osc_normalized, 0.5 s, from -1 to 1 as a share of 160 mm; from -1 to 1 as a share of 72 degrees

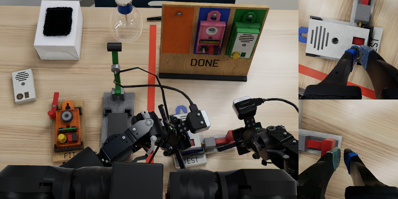R 249 -229 56, 40 12 -91, 33 -94 2, 4. L 227 -96 71, 17 -49 -85, -94 -33 0, 3. Camera -99 -8 1012, 42 1 -91, 2 -100 0

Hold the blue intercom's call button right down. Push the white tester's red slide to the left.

[-0.012, 0.114, -0.001, 0.001, 0.000, 0.001, 0.94, -0.003, -0.004, 0.006, 0.000, 0.000, 0.000, 0.94]
